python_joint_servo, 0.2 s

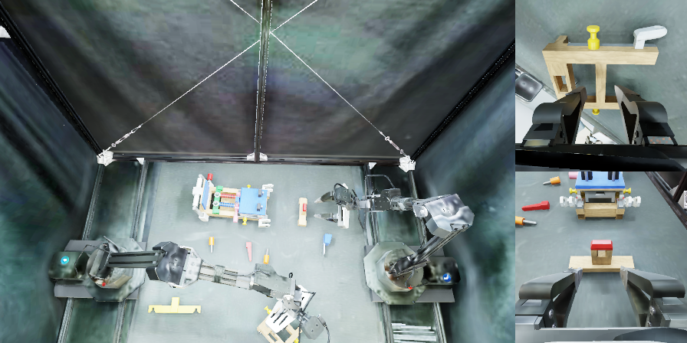R joints -72 6 61 100 54 -154, 213 -216 63, 8 86 -50, 100 -9 0, 44. L joints -9 48 -41 -18 77 36, -152 -90 75, -31 -6 -95, 70 -69 -18, 35. Camera -215 28 1236, 44 -2 -90, 1 -100 3
right.servo_j([-1.264, 0.106, 1.063, 1.742, 0.941, -2.687])
right.gripper.move(0.044)
left.servo_j([-0.154, 0.830, -0.710, -0.309, 1.343, 0.632])
left.gripper.move(0.035)

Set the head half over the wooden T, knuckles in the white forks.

left.servo_j([-0.158, 0.836, -0.700, -0.310, 1.324, 0.633])
left.gripper.move(0.036)
